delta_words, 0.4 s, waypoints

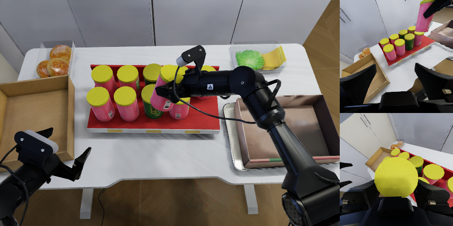R -2 567 396, -73 58 36, 63 36 69, 68. L -248 583 238, 26 54 80, 89 19 -41, 99. Camera 846, 0 88 48, 100 0 0

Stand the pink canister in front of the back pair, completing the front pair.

R right 113 down 12 away 21 tipaway 11 cw 8 tipright 15 close 5 L right 0 open 1
